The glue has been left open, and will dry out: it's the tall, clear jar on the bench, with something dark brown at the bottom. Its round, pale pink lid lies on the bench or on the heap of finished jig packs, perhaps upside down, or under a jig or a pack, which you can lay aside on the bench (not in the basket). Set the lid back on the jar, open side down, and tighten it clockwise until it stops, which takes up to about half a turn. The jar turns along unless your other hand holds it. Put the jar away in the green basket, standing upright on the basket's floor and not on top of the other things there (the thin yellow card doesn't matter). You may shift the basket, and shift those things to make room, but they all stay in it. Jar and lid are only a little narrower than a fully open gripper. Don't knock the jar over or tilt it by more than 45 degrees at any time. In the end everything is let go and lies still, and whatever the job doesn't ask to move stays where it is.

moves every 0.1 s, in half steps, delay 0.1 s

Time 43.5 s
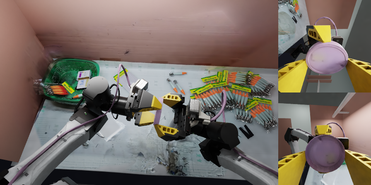C560 R513613299409464521522501597086 L515612299598500479500400501087

L502500506500500500486
L504500506
L504500506
R500498498500500502514 L502500506
R500498498500500502509 L502500506
R500498498500500500508
hold
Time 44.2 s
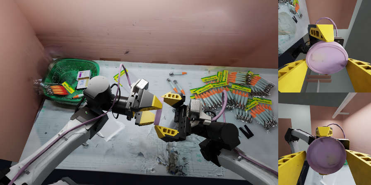C560 R513613299409463521523500597093 L515613299598500478500400501087

L500494500
L500494500
L500496500
R498504500
R526514496496506498500
